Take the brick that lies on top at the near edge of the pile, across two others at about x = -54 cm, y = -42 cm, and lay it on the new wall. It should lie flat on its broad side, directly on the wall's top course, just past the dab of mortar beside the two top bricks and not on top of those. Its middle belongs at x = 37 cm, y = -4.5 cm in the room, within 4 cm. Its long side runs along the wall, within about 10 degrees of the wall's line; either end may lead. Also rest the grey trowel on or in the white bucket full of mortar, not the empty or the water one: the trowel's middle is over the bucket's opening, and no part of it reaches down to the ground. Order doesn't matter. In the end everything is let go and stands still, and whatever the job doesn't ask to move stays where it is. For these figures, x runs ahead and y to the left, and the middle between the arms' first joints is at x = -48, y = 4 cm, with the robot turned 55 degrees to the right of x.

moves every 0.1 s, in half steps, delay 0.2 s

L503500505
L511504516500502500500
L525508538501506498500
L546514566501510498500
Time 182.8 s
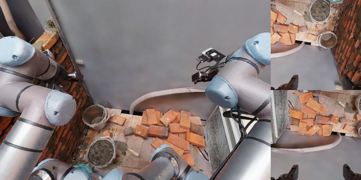C551 R573620359499588547400498502087 L422619361500588548400501500087

L566522593501516498500
L589532620501520496500
L611544644503524497500
L634560664504528495500
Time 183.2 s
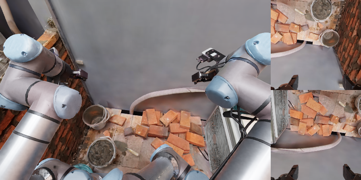C551 R573620359499588547400498502087 L427620368503588548400501503087

L654580679504532495500
L673602691504536493500
L639586649504530495500
L653604651504532495500
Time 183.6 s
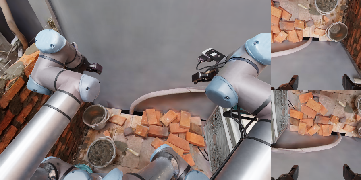C551 R573620359499588547400498502087 L441627387510587548401503514087

L667628652504534495500
L637606621504528495500
L660636628504532495500
L679666628506536494500
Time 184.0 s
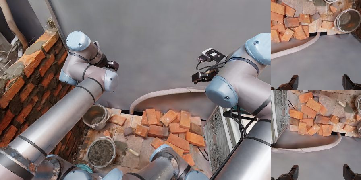C551 R573620359499588547400498502087 L457638403517586548403505526087

L646638600506530496500
L667674601506534494500
L682706593506538494500
L647672571506532496500
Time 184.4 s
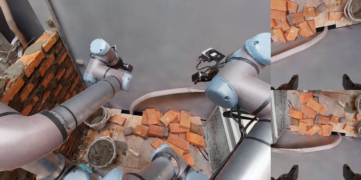C551 R573620359499588547400498502087 L479657421526585546409506540087

L667708563506536494500
L622656540506528496500
L641698532506534494500
L654738517506538494500
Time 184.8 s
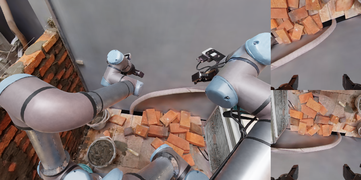C551 R573620359499588547400498502087 L498679430534583544415507553087

L627698510506532494500
L635736492506536494500
L599676488506528496500
L607716468508532494500
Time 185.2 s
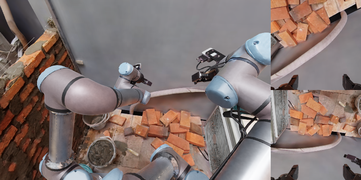C551 R573620359499588547400498502087 L515704433542581541424508564087

L612750442509538492500
L589708447508532494500
L589736422509536492500
L579754395509538492500
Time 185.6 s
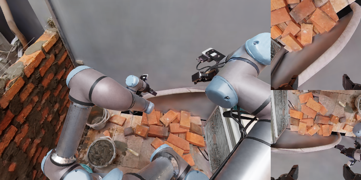C551 R573620359499588547400498502087 L528729430550579537433507574087

L559704410506532494500
L551724384509534492500
L538732363509536492500
L527684385509530492500
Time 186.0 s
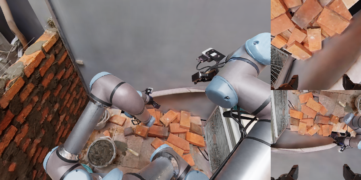C551 R573620359499588547400498502087 L537757420557576532445507583087

L515694364509532492500
L502696345509534492500
L488704324509536490500
L486660357507528492500
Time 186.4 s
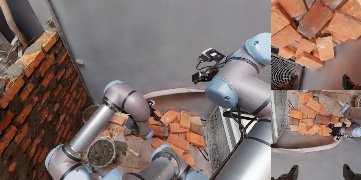C551 R573620359499588547400498502087 L541781406563573526457505590087

L476652349507528492500
L466642348509528492500
L456636340509528492500
L449628340509528492500
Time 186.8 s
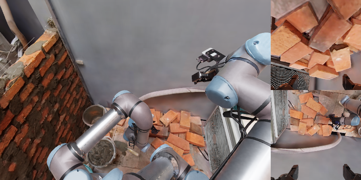C551 R573620359499588547400498502087 L540803387569570520469503595087

L446612350508524494500
L448592369506522494500
L455572393506516496500
L467550422503512497500
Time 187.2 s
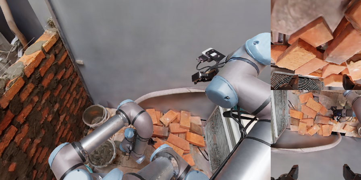C551 R573620359499588547400498502087 L534818369573567514480501598087

L478532451503508499500
L488518471
L494508485
L496504492
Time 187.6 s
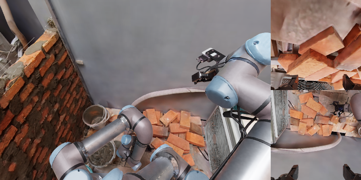C551 R573620359499588547400498502087 L530825358574566512485499599087

L499502496
L499502496
hold
hold
hold
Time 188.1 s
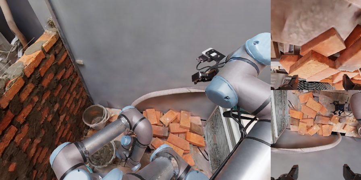C551 R573620359499588547400498502087 L529826357574566511486499599087

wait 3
L506504502504502501500
L518518502514506502500
L541538503530512506500
L566558503549520510500
L589574498568526512500
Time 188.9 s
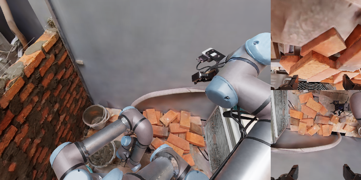C551 R573620359499588547400498502087 L530827357574566512487497599087

L609584489585532515500
L623584479598534515500
L627578466604534515500
L626568451609534515500
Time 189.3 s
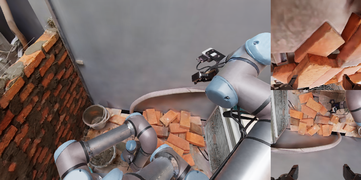C551 R573620359499588547400498502087 L539835356573566521498471596087

L615554439607530514500
L601540430601526512500
L581528426592522509500
L562516426580516507500
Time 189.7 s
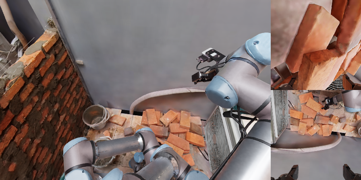C551 R573620359499588547400498502087 L554844352573557538514433573087

L545510435564512504500
L529504451547508503500
L517502468531504502500
L508500482517502499500
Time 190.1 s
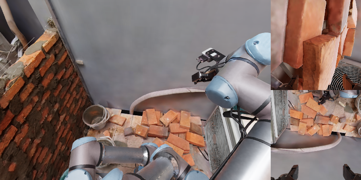C551 R573620359499588547400498502087 L563847343575544550521413545087

L505500491509500499500
L502500494
hold
hold
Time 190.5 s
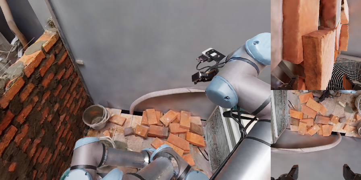C551 R573620359499588547400498502087 L564847340575539553522409536087

hold
hold
hold
hold
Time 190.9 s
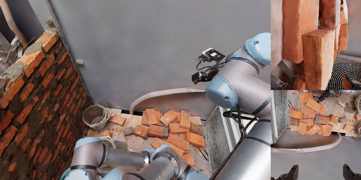C551 R573620359499588547400498502087 L564847340575538554521409535087

L508506507
L515514513
L520518517
L524524523
L528526524499502502500
L528526524
L530524525
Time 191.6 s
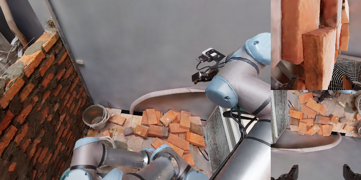C551 R573620359499588547400498502087 L567849341575538553521409536087

L530524525
L530522525
L532520525
L532520525
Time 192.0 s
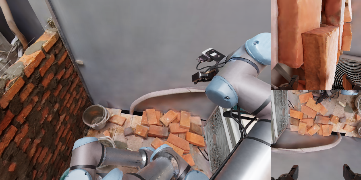C551 R573620359499588547400498502087 L570852344576539553522409536087

L532518523
L527516521
L523514518
L517510514
